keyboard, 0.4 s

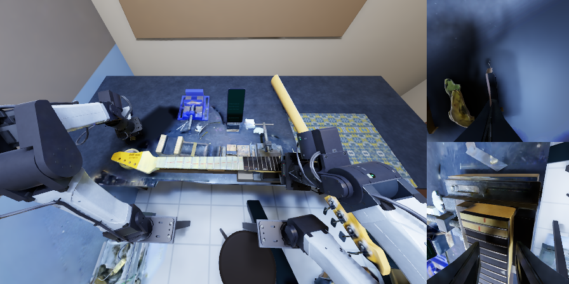R 226 447 150, -1 91 41, -4 41 -91, 36. L -377 540 367, -11 94 34, 91 -4 41, 0. Camera 570, -2 87 50, 100 2 0

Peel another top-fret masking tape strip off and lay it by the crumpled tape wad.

R> d1 f5 L> a1 f11 s1 k1 q1 x1
